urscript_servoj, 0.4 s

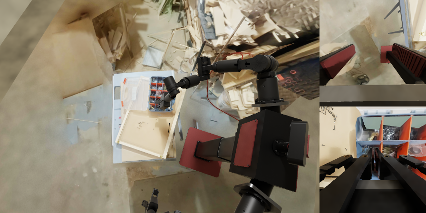R joints -46 79 78 -91 25 108 29, 534 -140 81, 26 2 -97, 25 -97 5, 3. L joints 49 72 -97 -114 -49 142 -50, 378 450 167, 3 -5 -100, -2 -100 5, 86. Camera 421 185 1273, 8 -26 -96, -95 -31 0
servoj([-0.8039, 1.3828, 1.3582, -1.5888, 0.4431, 1.8926, 0.5068]) # right
rq_move(245) # right
servoj([0.8632, 1.2597, -1.6861, -1.9937, -0.8571, 2.4756, -0.8682]) # left
rq_move(0) # left

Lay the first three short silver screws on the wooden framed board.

servoj([-0.7890, 1.3829, 1.3608, -1.5790, 0.4442, 1.9061, 0.5040]) # right
rq_move(216) # right
